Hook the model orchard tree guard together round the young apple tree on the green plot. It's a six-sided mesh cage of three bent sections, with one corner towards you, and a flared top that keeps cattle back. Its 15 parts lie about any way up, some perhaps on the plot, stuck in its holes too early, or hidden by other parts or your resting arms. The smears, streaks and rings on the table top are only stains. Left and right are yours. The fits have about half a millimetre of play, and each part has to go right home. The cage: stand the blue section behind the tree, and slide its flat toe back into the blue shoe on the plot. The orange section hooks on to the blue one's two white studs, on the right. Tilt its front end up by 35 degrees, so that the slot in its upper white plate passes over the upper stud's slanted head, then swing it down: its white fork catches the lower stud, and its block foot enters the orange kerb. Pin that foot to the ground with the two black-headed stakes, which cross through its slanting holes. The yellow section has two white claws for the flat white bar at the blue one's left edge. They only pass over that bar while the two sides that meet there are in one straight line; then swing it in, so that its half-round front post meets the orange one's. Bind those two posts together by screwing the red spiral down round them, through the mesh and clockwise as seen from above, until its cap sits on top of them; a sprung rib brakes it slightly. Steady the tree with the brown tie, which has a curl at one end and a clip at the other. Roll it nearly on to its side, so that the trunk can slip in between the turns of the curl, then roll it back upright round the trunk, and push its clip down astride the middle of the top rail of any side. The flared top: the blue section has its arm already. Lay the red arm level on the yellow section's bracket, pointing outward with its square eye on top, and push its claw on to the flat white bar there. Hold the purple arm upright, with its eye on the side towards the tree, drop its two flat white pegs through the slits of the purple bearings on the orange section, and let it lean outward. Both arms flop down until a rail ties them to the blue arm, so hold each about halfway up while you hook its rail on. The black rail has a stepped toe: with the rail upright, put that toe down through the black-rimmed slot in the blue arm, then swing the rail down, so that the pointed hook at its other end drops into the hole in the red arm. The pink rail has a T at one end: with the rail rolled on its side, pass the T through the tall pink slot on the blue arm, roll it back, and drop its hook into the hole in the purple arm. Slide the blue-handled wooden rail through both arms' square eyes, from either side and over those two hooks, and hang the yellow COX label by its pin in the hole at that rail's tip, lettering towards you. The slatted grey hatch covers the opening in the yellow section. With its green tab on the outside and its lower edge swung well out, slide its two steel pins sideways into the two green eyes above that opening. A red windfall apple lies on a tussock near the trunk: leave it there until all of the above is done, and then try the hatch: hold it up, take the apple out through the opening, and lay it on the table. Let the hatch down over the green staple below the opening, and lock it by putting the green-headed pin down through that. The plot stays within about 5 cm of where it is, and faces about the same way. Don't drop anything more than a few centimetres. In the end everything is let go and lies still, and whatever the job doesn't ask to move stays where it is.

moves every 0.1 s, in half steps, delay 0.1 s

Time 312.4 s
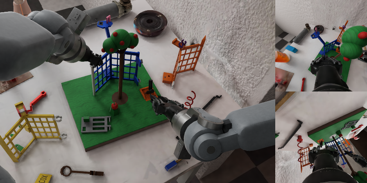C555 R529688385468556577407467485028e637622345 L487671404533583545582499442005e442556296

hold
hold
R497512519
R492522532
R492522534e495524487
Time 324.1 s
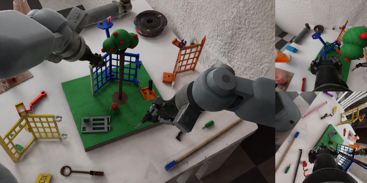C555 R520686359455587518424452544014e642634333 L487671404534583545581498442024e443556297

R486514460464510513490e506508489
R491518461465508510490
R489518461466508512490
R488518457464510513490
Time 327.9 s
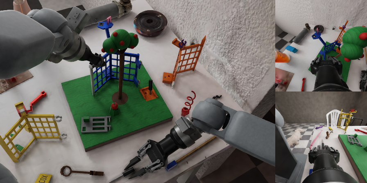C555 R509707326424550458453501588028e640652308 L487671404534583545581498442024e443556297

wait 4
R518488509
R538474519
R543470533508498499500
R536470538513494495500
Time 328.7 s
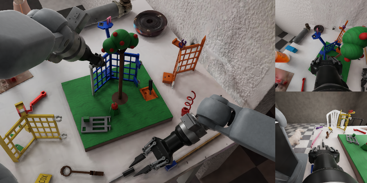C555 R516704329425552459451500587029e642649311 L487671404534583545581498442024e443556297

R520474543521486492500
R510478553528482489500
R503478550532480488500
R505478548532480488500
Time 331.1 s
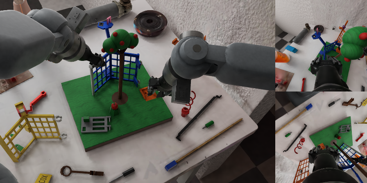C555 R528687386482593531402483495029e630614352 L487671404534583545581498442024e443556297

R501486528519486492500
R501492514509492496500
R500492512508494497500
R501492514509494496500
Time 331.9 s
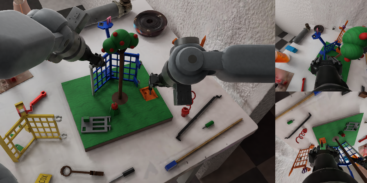C555 R528684393484588544402491483029e629606356 L487671404534583545581498442024e443556297

R500494512508496497500
R499494508506496497500
R499496504e495482507
R498496502e497482507
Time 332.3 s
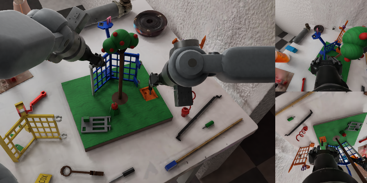C555 R529684394485587546402493480029e629605356 L487671404534583545581498442024e443556297

R498496502
hold
hold
R496496501
R496496501
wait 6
R496518511
R493532520
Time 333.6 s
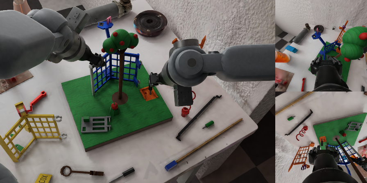C555 R527684396484587547402493480029e628604357 L487671404534583545581498442024e443556297

R501536516
R502532512
R500528510
R499528508
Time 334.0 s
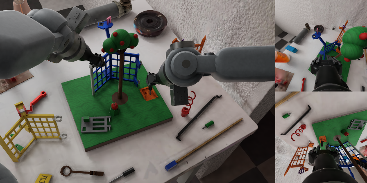C555 R527689399484587547402493480029e626605357 L487671404534583545581498442024e443556297

R501522506
R501518504
R501516504
R500516502
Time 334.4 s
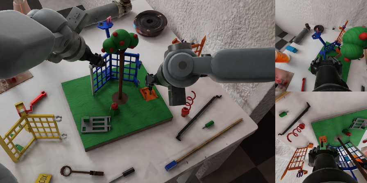C555 R526692400484587547402493480029e625606357 L487671404534583545581498442024e443556297

R503516504
R502514502
R502514502
R502512500e494494503
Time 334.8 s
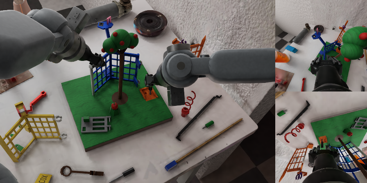C555 R526694401484587547402493480029e625607357 L487671404534583545581498442024e443556297

R502508498500500498471e496494503
R502502500500500500471
R502502500500500500481
R500502500500500500487
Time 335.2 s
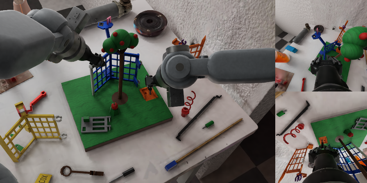C555 R527695401485587547402493480013e624606358 L487671404534583545581498442024e443556297

R500502500500500500488
R500502500500500500488
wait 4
R500498500
R502496502
R501492504
R501488504
R501486506
R501486508
R501486506
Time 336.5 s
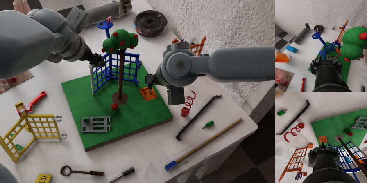C555 R526693402484587546402493480013e625605358 L487671404534583545581498442024e443556297

R501488506
R501488506
R501486506
R501486508
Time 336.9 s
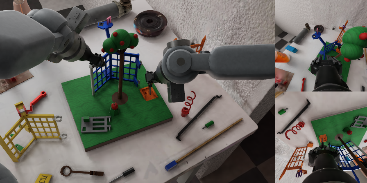C555 R526691403484587547402493480013e625604358 L487671404534583545581498442024e443556297

R501488506
R501488506
R501486506
R501486508
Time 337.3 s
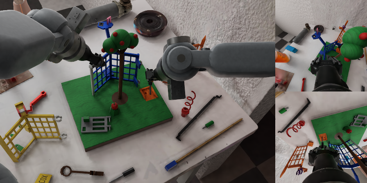C555 R526689404484587547402493480013e625604358 L487671404534583545581498442024e443556297

R501488506
R503490508
R503488508
R504486509
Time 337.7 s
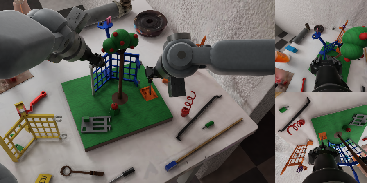C555 R526688405484587546402493480013e625603358 L487671404534583545581498442024e443556297

R503488508
R503494506
R504496501
R504498501
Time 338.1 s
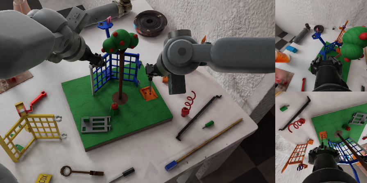C555 R526686406484587547402493480013e625602359 L487671404534583545581498442024e443556297

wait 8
R500492490494508501490
R503484481487514505490
R497488464479518508490
R503502451475524509490
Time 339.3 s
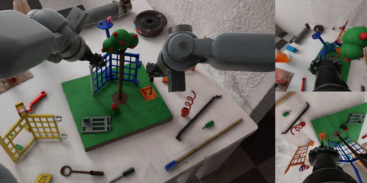C555 R527685400486592538401488492013e625603358 L487671404534583545581498442024e443556297

R506512442475526509490
R507518438473524509490
R507518438473524509490
R507516442473526509490e511498496
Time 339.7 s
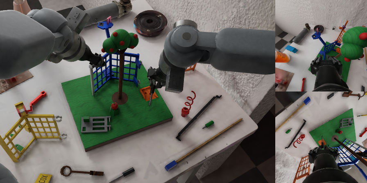C555 R528687389486596524402483511013e627604357 L487671404534583545581498442024e443556297

R507518440473526509490e514496497
R510516445475524507490
R509518439473524507490
R507518438473526509490
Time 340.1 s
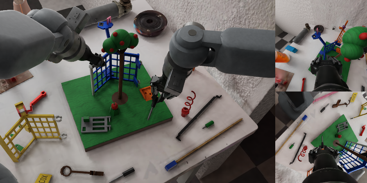C555 R529690377483598507407481532013e630606356 L487671404534583545581498442024e443556297

R507520440473526509490
R507520440473526509490e526510485
R507522440473526507490e526510485
R511522439473524507490
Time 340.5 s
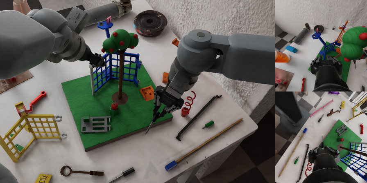C555 R531693365476597492416484552013e635609352 L487671404534583545581498442024e443556297

R509522437473524507490
R509522439473526507490
R507524440473526509490
R509524441473524509490
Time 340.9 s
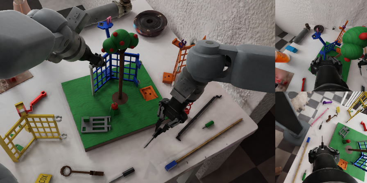C555 R532697351466591476430492571013e642613347 L487671404534583545581498442024e443556297

R508516464483514505490
R505516471488512502490
R503516471487514505490
R506520466486512503490
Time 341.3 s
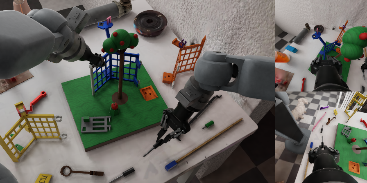C555 R533700345461587470437498577013e646616343 L487671404534583545581498442024e443556297

R506516479490510502490
R502516489496506501490
R502518498
R500518500
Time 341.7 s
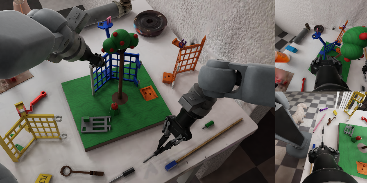C555 R533702343459586469439500580013e647618341 L487671404534583545581498442024e443556297

R502520498
R502520498
R502514498
R502512498
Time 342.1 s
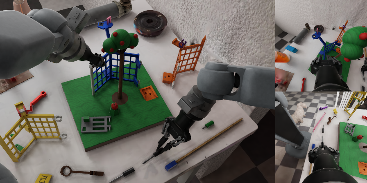C555 R533705343459586469439500580013e647619341 L487671404534583545581498442024e443556297

R502516498
R502514498
R502510498
R500506498
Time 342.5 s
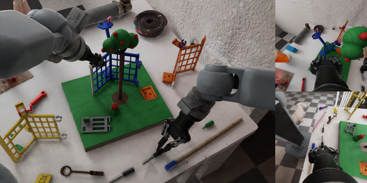C555 R533706343459586469439500580013e647619341 L487671404534583545581498442024e443556297

R500506498
R502504498
R502504498
R502504498
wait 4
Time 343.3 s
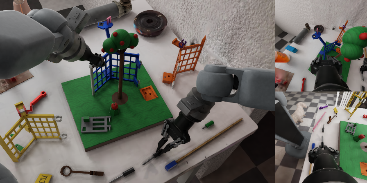C555 R533706343459586469439500580013e647619341 L487671404534583545581498442024e443556297

R500500500500500500517
R500500500500500500517
R500500500500500500514
hold
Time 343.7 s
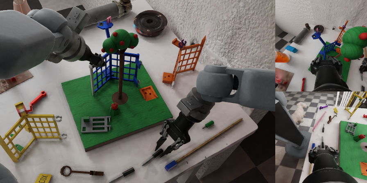C555 R533706343459586469439500580028e647619341 L487671404534583545581498442024e443556297

hold
hold
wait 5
R510480508
R519458515
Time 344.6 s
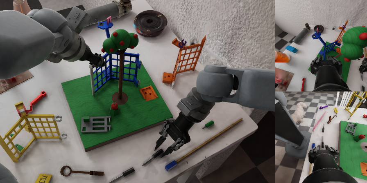C555 R534706342460586469439501579028e648618341 L487671404534583545581498442024e443556297

R525440526498506498492
R527438525495514497492
R531442527493524493494
R535444522490532490500
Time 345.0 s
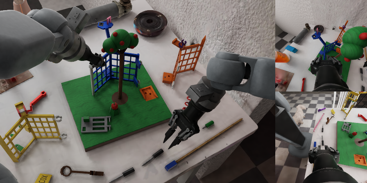C555 R540695347460586469448506585021e653613340 L487671404534583545581498442024e443556297

R535444524492534487500
R535444524493532485500
R540446529494530481500
R545450532496530478500
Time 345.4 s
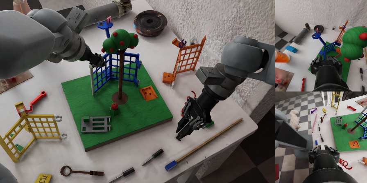C555 R546685350461588472470517594021e656601340 L487671404534583545581498442024e443556297

R570462548503528471500e479266553
R588464559504530465500e464270535
R580470556505526471500e466322516
R580470560509522470500e456342506
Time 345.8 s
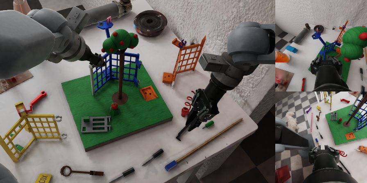C555 R556679356472593476488522597021e652572347 L487671404534583545581498442025e443556297

R571472556509516470500
R553476543508510476500
R551476545510508478500
R557476544510506476500e436408494
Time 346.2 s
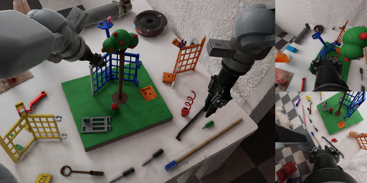C555 R568675364487598482500518598021e642548348 L487671404534583545581498442025e443556297

R555474547510504476500e429414493
R545476559511500473500
R537478566513496473500
R523482559512496477500e413450500
